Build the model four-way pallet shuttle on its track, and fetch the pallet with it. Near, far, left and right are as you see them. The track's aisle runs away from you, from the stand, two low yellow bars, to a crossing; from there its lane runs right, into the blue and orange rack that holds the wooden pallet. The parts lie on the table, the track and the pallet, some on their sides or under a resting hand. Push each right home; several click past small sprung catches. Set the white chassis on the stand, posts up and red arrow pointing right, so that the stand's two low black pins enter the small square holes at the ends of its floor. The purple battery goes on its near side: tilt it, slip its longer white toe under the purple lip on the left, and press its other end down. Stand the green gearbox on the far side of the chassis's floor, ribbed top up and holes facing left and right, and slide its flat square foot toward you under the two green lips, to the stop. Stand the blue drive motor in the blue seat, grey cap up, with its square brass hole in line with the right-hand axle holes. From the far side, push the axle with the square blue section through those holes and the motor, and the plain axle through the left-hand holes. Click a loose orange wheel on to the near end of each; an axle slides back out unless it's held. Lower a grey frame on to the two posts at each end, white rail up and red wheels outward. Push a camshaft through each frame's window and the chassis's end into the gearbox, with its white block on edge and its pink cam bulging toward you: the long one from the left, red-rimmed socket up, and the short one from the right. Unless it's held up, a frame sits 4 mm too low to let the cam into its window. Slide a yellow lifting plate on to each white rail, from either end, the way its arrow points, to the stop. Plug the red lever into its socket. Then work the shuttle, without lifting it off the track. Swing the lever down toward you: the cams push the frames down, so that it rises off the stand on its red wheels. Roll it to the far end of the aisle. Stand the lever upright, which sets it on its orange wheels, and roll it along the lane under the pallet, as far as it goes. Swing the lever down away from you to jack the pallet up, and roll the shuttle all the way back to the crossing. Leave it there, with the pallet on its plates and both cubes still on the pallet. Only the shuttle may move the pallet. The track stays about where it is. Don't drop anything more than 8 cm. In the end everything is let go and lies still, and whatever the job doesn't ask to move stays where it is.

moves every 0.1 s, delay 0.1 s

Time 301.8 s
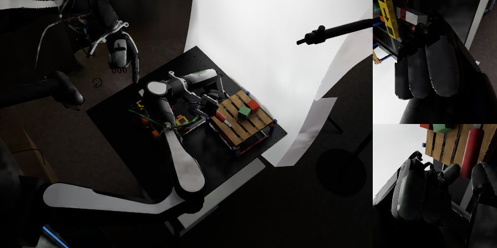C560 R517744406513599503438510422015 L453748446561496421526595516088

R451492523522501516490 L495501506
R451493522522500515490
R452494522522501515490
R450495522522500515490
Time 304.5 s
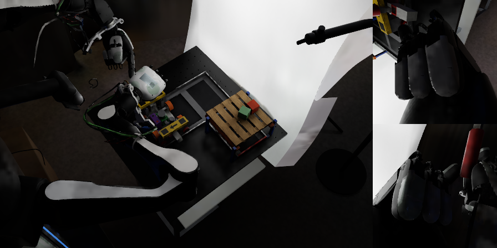C560 R465748430459550576421522443015 L451748448563497422525595517088

R503506497503501497490
R501509497
R500508499
R500507500
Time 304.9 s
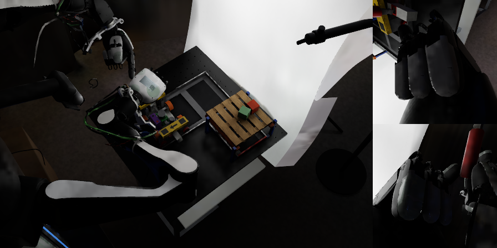C560 R466750430461549578421525444015 L451748448563497422525595517088

R501508501
R501508500
R502508500
R500500500
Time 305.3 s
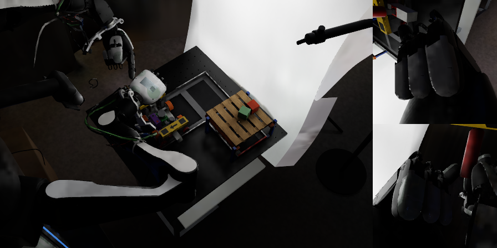C560 R466752430461549578421526444015 L451748448563497422525595517088

R500500500500500500490
hold
hold
R500497498
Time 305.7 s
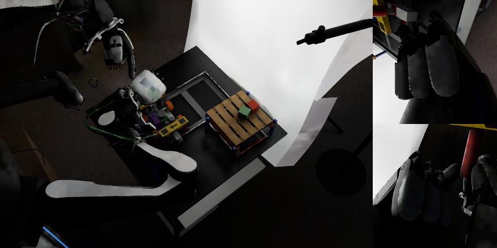C560 R466752430460549578421525444015 L451748448563497422525595517088

R499493497499500500490
R499494497
R500496499
hold
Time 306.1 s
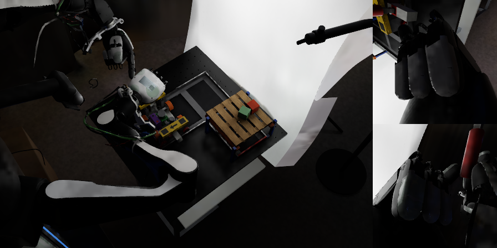C560 R465750430460549577421525444015 L451748448563497422525595517088

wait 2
R502503499
R503505500499499500490
R503506500
R502506500
R501506500
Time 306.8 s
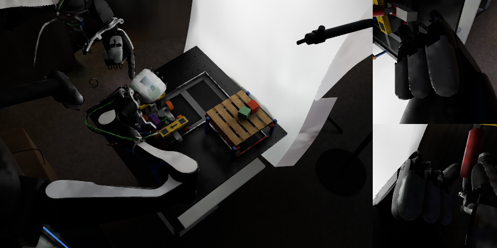C560 R466751430459549577422525443015 L451748448563497422525595517088

R501507500
R501509500
R502510500
R502509500
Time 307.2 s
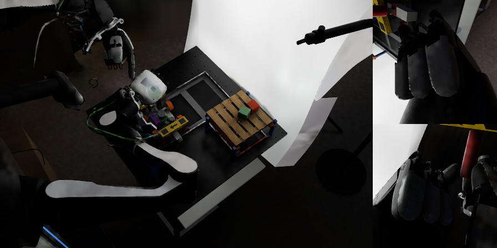C560 R466753430459549577422525443015 L451748448563497422525595517088

R501506500
R501504499
R501503499
R501503499
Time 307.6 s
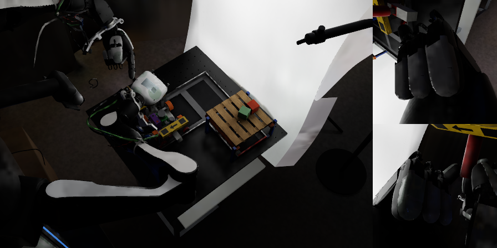C560 R466754430459549577422525443015 L451748448563497422525595517088

R501503499
R500503499
R501503499
R501502500
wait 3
R500500500500500500520
R500500500500500500520
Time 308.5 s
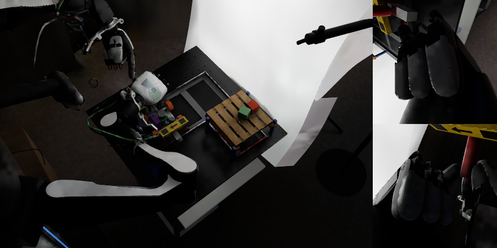C560 R466754430459549577422525443015 L451748448563497422525595517088

R500500500500500500516
R500499500500500500509
R500499500501500500507
R499499500501499500506
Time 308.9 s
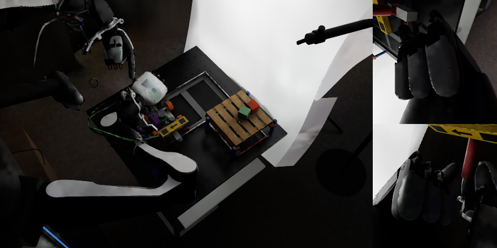C560 R466755430460550577422525443023 L451748448563497422525595517088

R499499500500499500505
R500499500500500500505
R500499500500500500505
R500499500500500500505
R499488500500500500505 L501500498506504495461
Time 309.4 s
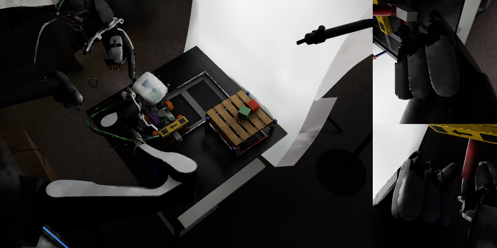C560 R467755430460550577422525443024 L451748448563497422525595517088

R500476501500500500505 L502500497511508490461
R506469493497498498505 L503499494517512485472
R512470483493496496505 L503499494521514483489
R524482467487494495500 L502498493523516482500
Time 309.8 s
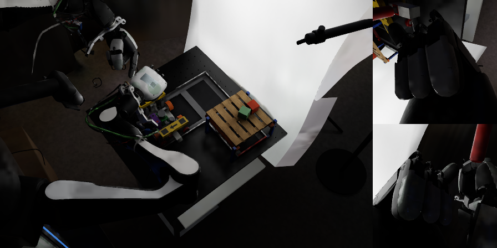C560 R467746427459556572425524438024 L452749445549504413545584529053

R533491456482492493500 L502498492524516482500
R540496448479492492500 L502498492524516482500
R541495446479493492500 L502497491525516482500
R539495446480493493500 L502497492525515483500
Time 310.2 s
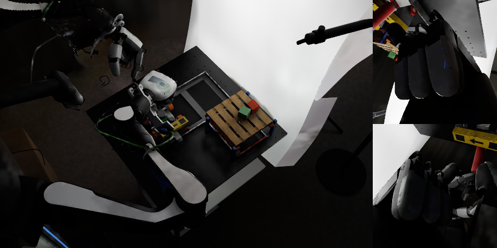C560 R479745409461580545438514423024 L453749442531525408571558540053

R537495447480493494500 L502497491525516483500
R537496448480493494500 L501498491526516485500
R537496449481494494500 L501499490526515486500
R534497449481495495500 L500499490527516487500
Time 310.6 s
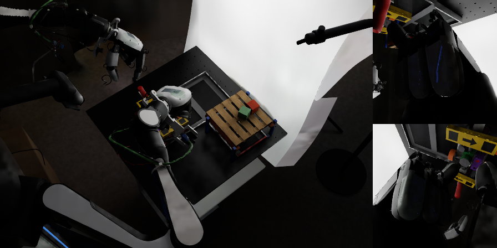C560 R493744389470595513452497412024 L454748439519552417589526537053

R533498448480495495500 L501498490526517487500
R532499448479494495500 L501498490526517487500
R531500448479494494500 L502497488525516488500
R524500457483495496500 L502498486524516489500
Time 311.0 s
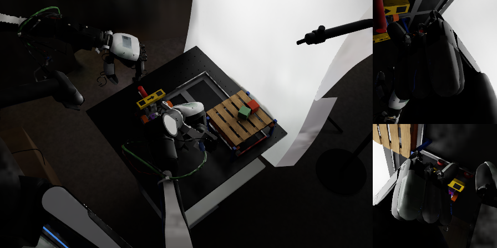C560 R506743369483597481462475411024 L455748436512578438598499518053

R519500465487496497500 L502498487525518489500
R510500480493499499500 L502502488521516491500
R503500492 L503505491519516493500
L503510496510508496500
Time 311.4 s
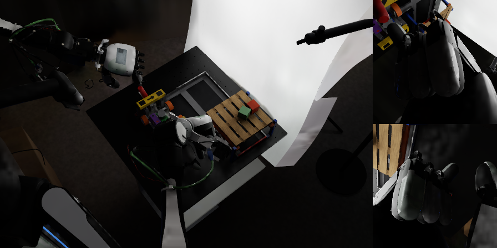C560 R511743360487594468464465413024 L456749432512591462599484495053

L503513502504503498500
L503513502
L503512503
L502509501
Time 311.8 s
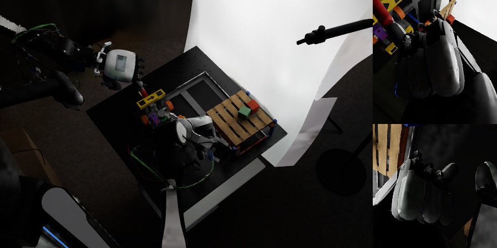C560 R511743360487594468464466413024 L457753432514593465598482491053

L501509501
L501505501
L500503501
L499503500
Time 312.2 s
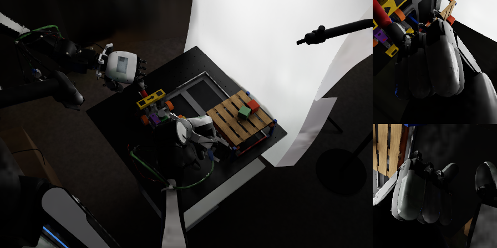C560 R511743360486594468464466413024 L458754432515592465598481491053

L499503501
L498503500
L498502501
L498502500
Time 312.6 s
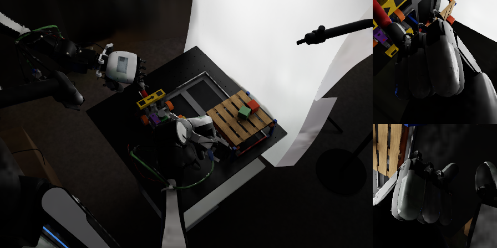C560 R511743360486594468464466413024 L458754432515592464598481492053

L498502500
L499502500
L499502500
L499502500
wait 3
L500494500
L501487500
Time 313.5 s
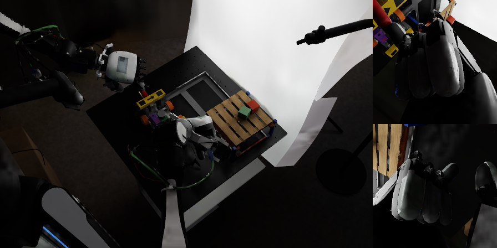C560 R511743360486594468464466413024 L458754432514592464598482492053

L508490506
L517494513
L517503512501499496500
L513511508501500496500
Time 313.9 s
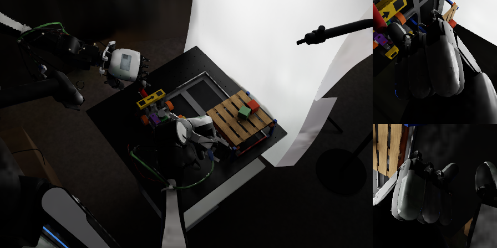C560 R511743360486594468464466413024 L460754436511594467599485491053

L497511491498500497500
L485506480498500497500
L489499482498500496500
L490500487498500496500
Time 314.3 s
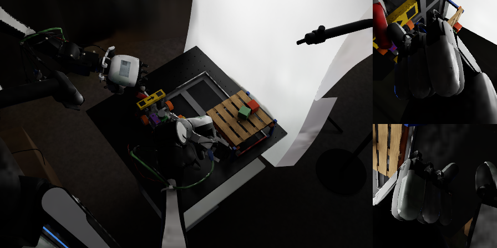C560 R511743360486594468464466413024 L456760432510593466599486491053

L489502488499499496500
L491501490499499497500
L494503490
L496505491
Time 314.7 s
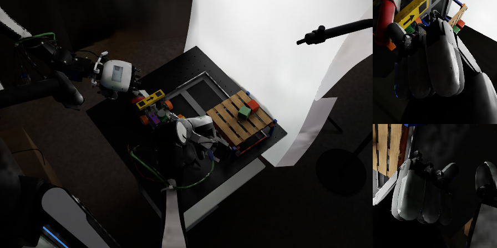C560 R511743360486594468464466413024 L452762430512593466598484492053

L496507491
L498505491
L501501493498501497500
L502500495499500497500
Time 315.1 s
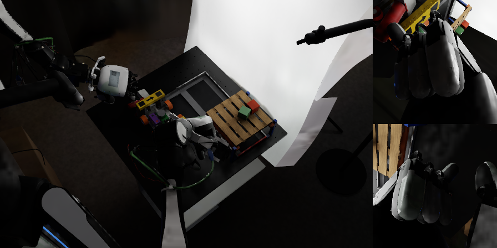C560 R511743360486594468464466413024 L449766428511593465599485492053

L503501498
L503502497
L503503498499500497500
L503502499499500497500
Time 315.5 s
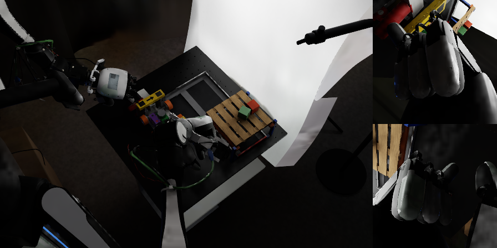C560 R511743360486594468464466413024 L448768428511593466599485491053

L504499499500499497500
L505495500500499496500
L506494500499499496500
L506493500500499496500
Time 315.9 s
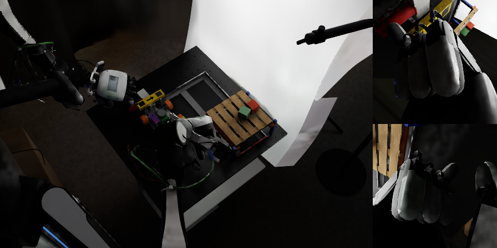C560 R511743360486594468464466413024 L448770427511593465599486492053

L506493501500499496500
L506493500500500496500
L505495500
L503497501
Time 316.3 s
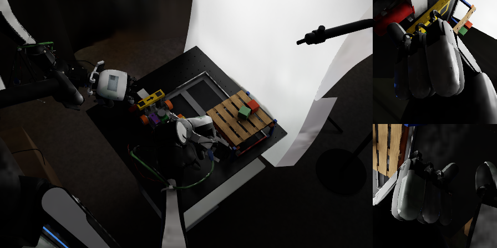C560 R511743360486594468464466413024 L448769427512593465598484492053

L502498501
hold
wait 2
L495493494
L491486489
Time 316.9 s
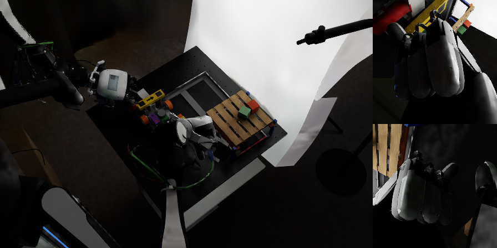C560 R511743360486594468464466413024 L448768426513593465598483492053

L499487480504504499500
L509492476509508498500
L520500473510510497500
L524507473509511498500
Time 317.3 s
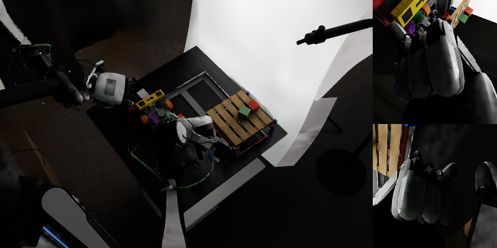C560 R511743360486594468464466413024 L451764421514596478596481480053

L517508479504508499500
L514510483503507499500
L514511490506506499500
L514511492505505499500
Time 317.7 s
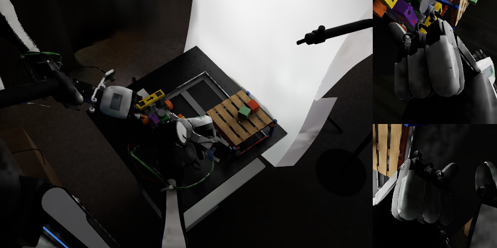C560 R511743360486594468464466413024 L458767415515598486593482469053

L511509489503505499500
L509508491503504499500
L507506493502503500500
L506506494502502500500
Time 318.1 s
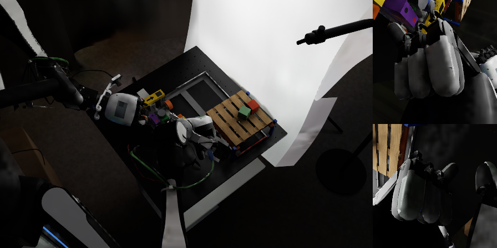C560 R511743360486594468464466413024 L461769412515598490591482463053

L506505495502502500500
L506505495502502500500
L506505496502503499500
L503504497
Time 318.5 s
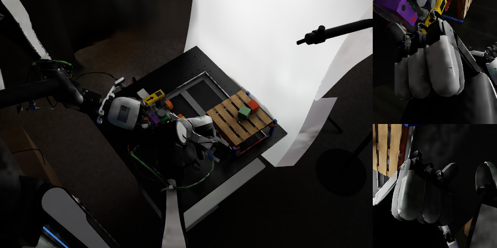C560 R511743360486594468464466413024 L464771411516598493590482460053

L501502499
hold
hold
L502501502
L504502503
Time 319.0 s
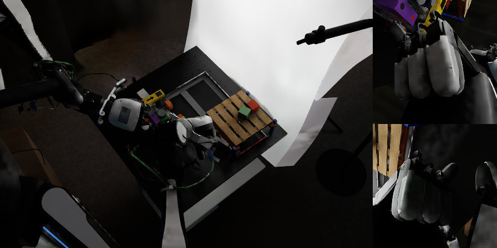C560 R511743360486594468464466413024 L464771410516598493589482459053

L508501506
L512500508
L518500513
L522500517
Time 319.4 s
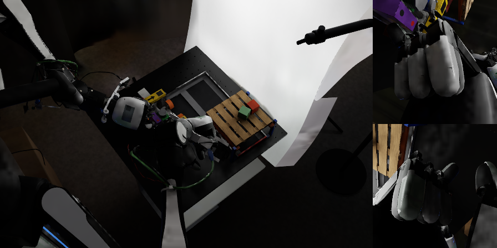C560 R511743360486594468464466413024 L468772413515599492589483459053

L526500521
L528500522
L529500523
L530500523
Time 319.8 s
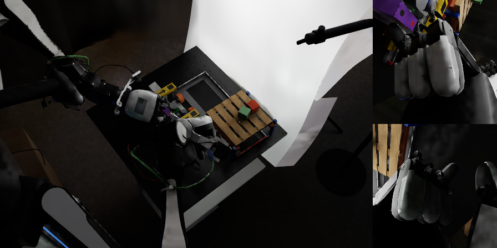C560 R511743360486594468464466413025 L478772420515598491589483459053

L529501523
L530500523
L530500523502500500500
L529500522
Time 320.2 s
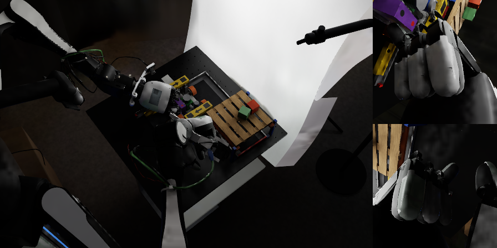C560 R511743360486594468464466413025 L489772428515598491590482459053

L519500515
L516500512
L516501511
L517500510
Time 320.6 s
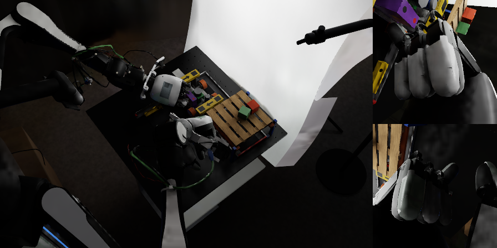C560 R511743360486594468464466413025 L496772433515598491589482459053

L512500509
L509500507
L508501506
L508500506
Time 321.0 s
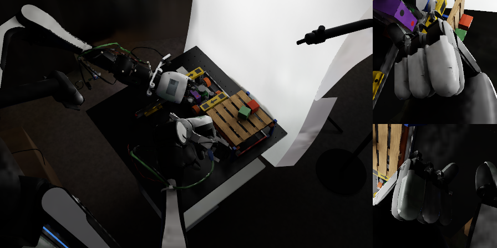C560 R511743360486594468464466413025 L500772436516598492589482459053

L507500505
L506500504
L507499504
L505499504
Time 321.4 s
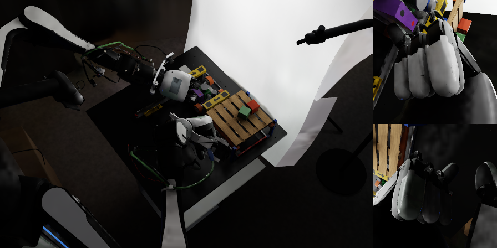C560 R511743360486594468464466413025 L502772438515598492589483459053

L505499503
L504500503
L503500502
L502500501
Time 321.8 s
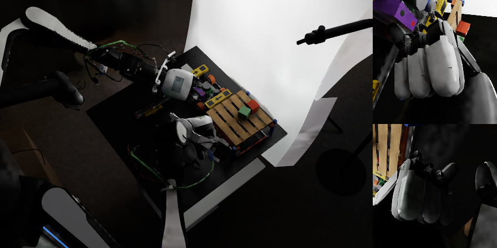C560 R511743360486594468464466413025 L503772439515599492589483459053

hold
hold
L489500492
L478499484
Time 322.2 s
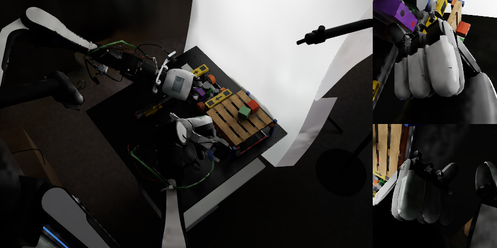C560 R511743360486594468464466413025 L503771438516599495589483458053

L470498488505503499500
L467499497511505497500
L469499513518508494500
L471500523522511493500
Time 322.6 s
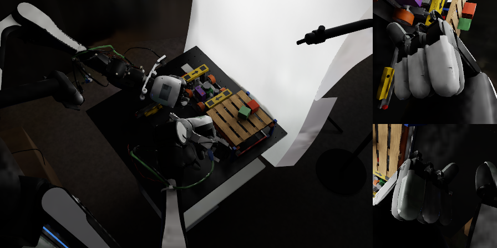C560 R511743360486594468464466413025 L493771436522597508584485449053

L472500531527512492500
L472501535528512491500
L477506529521509493500
L483511525515507496500
